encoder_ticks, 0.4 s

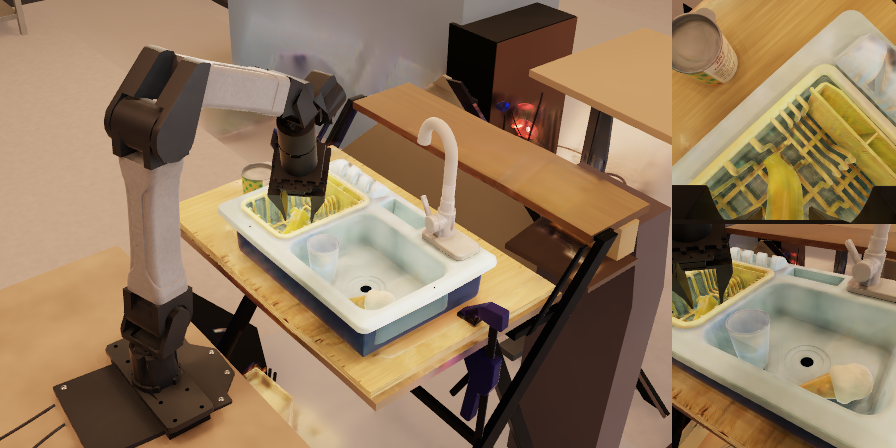R joints 16 96 71 -43 -14 -28, 327 118 73, 27 33 -90, 73 -68 -3, 40. Camera -317 -825 826, 50 66 -56, 80 -61 0
2234,3139,2853,1554,1888,1734,40

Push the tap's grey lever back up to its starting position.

2211,3031,2895,1539,2003,1778,41
